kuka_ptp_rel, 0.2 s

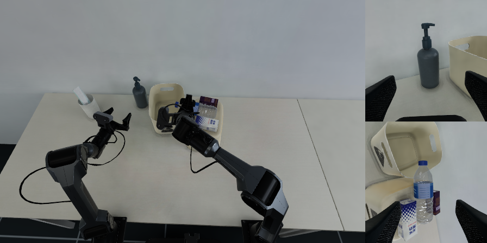R joints 53 107 -107 -40 65 -21, 390 1 310, 75 3 -66, 65 -17 74, 75. L joints 16 117 -48 39 -64 -10, 492 315 160, 94 -31 -12, -31 -95 -1, 92. Camera -81 -6 952, 56 2 -83, 2 -100 -1

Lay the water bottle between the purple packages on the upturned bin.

END
